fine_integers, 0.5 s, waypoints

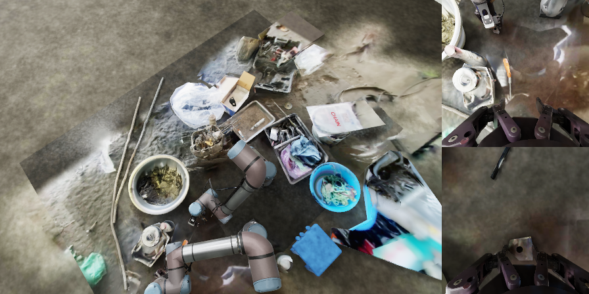R 396 155 23, 0 0 -100, -72 70 0, 61. L 446 547 273, 0 0 -100, -87 50 0, 75. Camera 227 220 1683, 8 -33 -94, -97 -23 0
39628,15464,2322,12248,-28918,3,6071,44594,54737,27265,-15769,27168,66,7461

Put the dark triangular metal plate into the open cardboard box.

39540,14239,7999,12119,-28986,17,5097,44584,54747,27295,-15761,27173,40,7497
